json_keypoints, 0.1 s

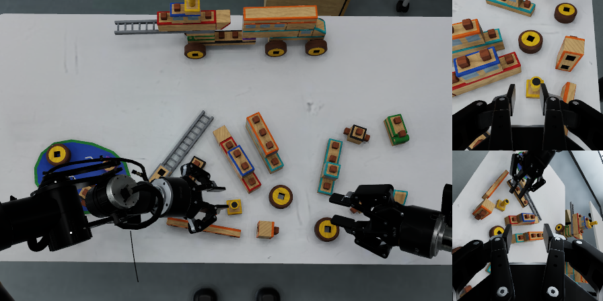R 269 -172 218, 32 81 -49, 69 16 70, 46. L 313 32 78, 10 -67 -73, -99 -14 0, 34. Camera 166 21 1005, 26 0 -97, -1 -100 0
{"right": {"points": [231.5, -269.5, 277.2, 246.6, -177.6, 194.5, 292.4, -167.1, 241.2]}, "left": {"points": [301.4, 113.1, 165.5, 286.3, 28.3, 77.7, 339.6, 36.0, 77.6]}}

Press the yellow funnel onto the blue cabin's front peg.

{"right": {"points": [231.4, -269.3, 277.3, 246.6, -177.5, 194.7, 292.4, -166.9, 241.3]}, "left": {"points": [296.6, 112.7, 155.7, 280.5, 26.8, 69.4, 332.7, 33.4, 69.1]}}
